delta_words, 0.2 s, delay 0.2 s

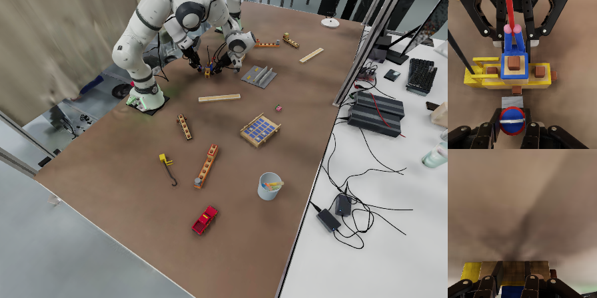R -85 829 1238, -70 70 10, -13 0 -99, 31. L -177 813 1254, 44 90 -6, -14 0 -99, 32. Camera 850, -1 82 58, 100 1 0

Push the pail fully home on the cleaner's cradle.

R right 0 open 1 L left 1 down 5 near 3 tipaway 1 cw 2 tipleft 1 close 32
